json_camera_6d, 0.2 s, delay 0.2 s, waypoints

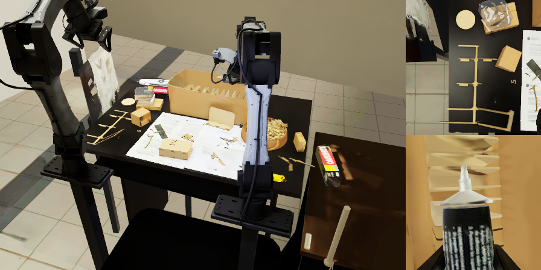R 111 -207 1248, -23 45 86, 35 -79 50, 32. L -351 -288 1108, 13 49 86, 96 17 -24, 98. Camera 712, 0 -82 -57
{"right": {"position": [0.111, -0.207, 1.248], "rotation": [-0.909, -0.416, -0.031, 0.346, -0.791, 0.505], "gripper": 0.032}, "left": {"position": [-0.351, -0.288, 1.108], "rotation": [0.267, -0.854, 0.446, 0.955, 0.173, -0.240], "gripper": 0.098}}

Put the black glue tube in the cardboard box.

{"right": {"position": [0.096, -0.232, 1.279], "rotation": [-0.890, -0.452, -0.059, 0.351, -0.763, 0.543], "gripper": 0.028}, "left": {"position": [-0.351, -0.288, 1.108], "rotation": [0.267, -0.854, 0.446, 0.955, 0.173, -0.240], "gripper": 0.098}}
